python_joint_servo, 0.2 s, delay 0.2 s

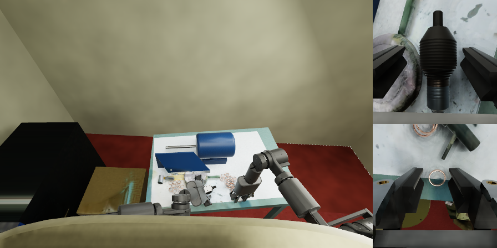R joints -70 87 71 -67 9 85 6, 459 -243 14, 0 0 -100, 18 -98 0, 30. L joints -104 -115 165 -37 23 41 -18, 500 -82 26, 46 -33 -83, -87 -34 -35, 63. Torso joints 433. Base. Camera 115 -2 894, 69 3 -72, 3 -100 -1
right.servo_j([-1.227, 1.519, 1.245, -1.169, 0.158, 1.482, 0.096])
right.gripper.move(0.030)
left.servo_j([-1.817, -2.009, 2.873, -0.644, 0.406, 0.708, -0.317])
left.gripper.move(0.063)
torso.move(0.433)
base.move(0.000, 0.000, 0.000)

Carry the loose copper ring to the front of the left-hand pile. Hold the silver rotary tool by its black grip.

right.servo_j([-1.227, 1.516, 1.244, -1.177, 0.152, 1.486, 0.096])
right.gripper.move(0.000)
left.gripper.move(0.034)
